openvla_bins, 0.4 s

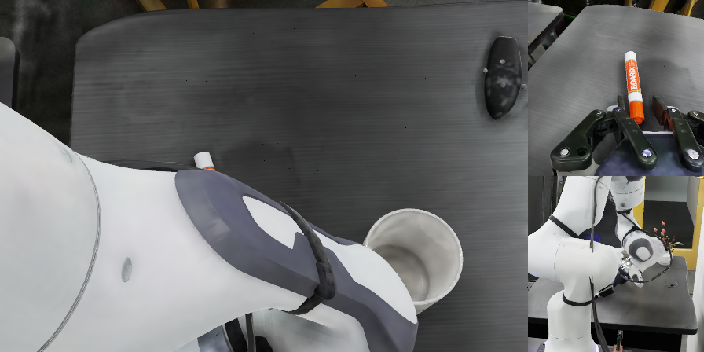R -37 60 774, -25 -53 81, 95 -29 11, 42. Camera 760, 1 -35 -94

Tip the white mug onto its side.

129 128 125 128 129 128 122
